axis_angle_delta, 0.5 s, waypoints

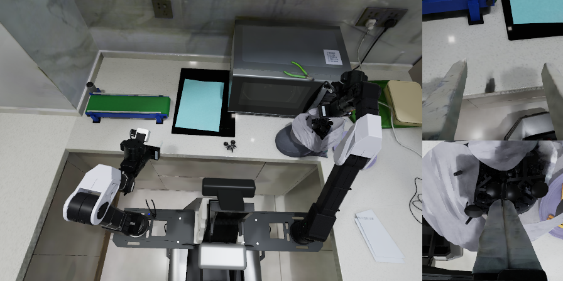R 416 -401 220, 32 -2 -95, 9 -99 5, 4. L 306 283 146, 85 -17 -51, -19 -98 0, 65. Camera -105 49 970, 46 0 -89, 3 -100 2

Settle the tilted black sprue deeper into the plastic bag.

right position: 0.1 0.0 -1.4; rotation: 0.35 0.94 0.01 0.8; gripper: 0.0
left position: 0.0 0.0 0.0; gripper: 6.5
